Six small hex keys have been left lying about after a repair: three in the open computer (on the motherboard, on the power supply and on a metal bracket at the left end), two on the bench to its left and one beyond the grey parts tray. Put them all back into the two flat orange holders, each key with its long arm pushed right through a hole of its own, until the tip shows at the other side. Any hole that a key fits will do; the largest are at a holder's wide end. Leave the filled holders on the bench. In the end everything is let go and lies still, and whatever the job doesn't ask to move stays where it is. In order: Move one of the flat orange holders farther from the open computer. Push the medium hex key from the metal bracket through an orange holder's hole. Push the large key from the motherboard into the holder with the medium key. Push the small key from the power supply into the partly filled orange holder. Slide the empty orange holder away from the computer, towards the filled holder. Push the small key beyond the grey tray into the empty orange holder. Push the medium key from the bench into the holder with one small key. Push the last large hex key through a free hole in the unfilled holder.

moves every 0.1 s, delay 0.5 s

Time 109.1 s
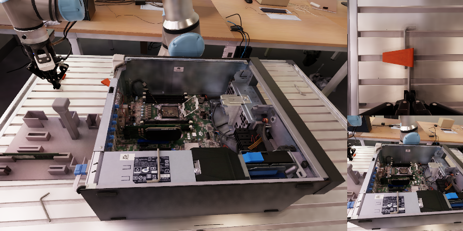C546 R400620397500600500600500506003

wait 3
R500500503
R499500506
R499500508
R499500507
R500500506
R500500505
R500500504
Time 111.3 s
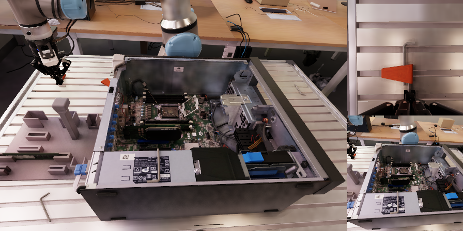C546 R400621403500600500600500506003

R500500503
R500500502
hold
hold
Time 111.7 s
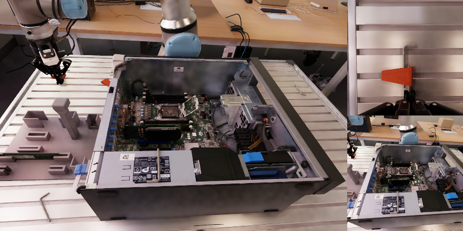C546 R400621404500600500600500506003

hold
hold
R500500500500500500514
R500500500500500500508
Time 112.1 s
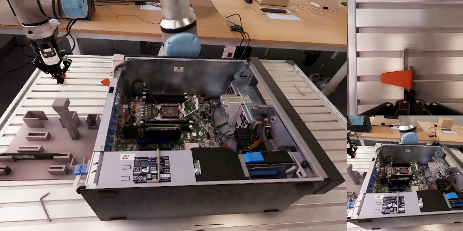C546 R400621405500600500600500506003

R500500500500500500508
hold
hold
hold
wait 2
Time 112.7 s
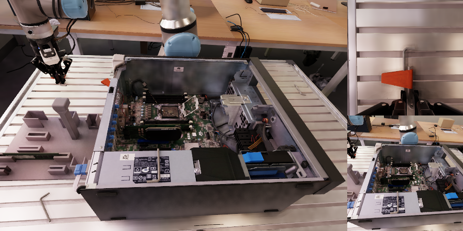C546 R400621405500600500600500506012

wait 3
R500493500
R500486500
R502474486500501500500
R505467472500502500500
R508462460500503500504
R508463460500504500500
R508463460500504500500
